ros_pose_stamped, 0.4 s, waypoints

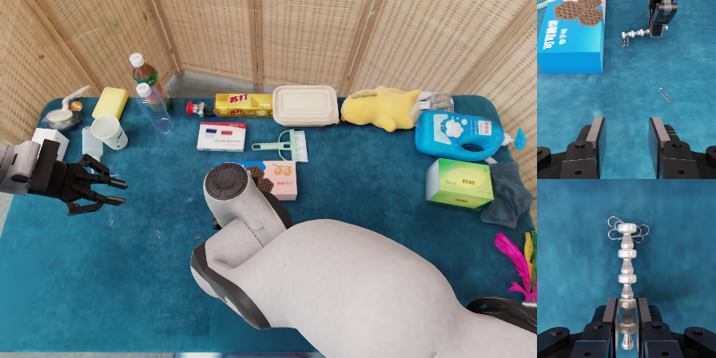R 432 68 41, 0 -1 -100, 12 -99 1, 11. L 463 343 169, 5 -76 -64, -100 -7 1, 28. Camera 249 -12 834, 38 3 -92, 8 -100 0
right_pose: {position: {x: 0.4316, y: 0.0679, z: 0.0410}, orientation: {x: 0.998, y: 0.061, z: -0.001, w: 0.003}}
right_gripper: {position: 0.0111}
left_pose: {position: {x: 0.4627, y: 0.3432, z: 0.1694}, orientation: {x: 0.665, y: -0.616, z: 0.308, w: 0.289}}
left_gripper: {position: 0.0277}

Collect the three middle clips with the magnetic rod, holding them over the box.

right_pose: {position: {x: 0.4298, y: 0.0675, z: 0.0363}, orientation: {x: 0.998, y: 0.061, z: -0.002, w: 0.003}}
right_gripper: {position: 0.0000}
left_pose: {position: {x: 0.4625, y: 0.3433, z: 0.1696}, orientation: {x: 0.665, y: -0.616, z: 0.309, w: 0.289}}
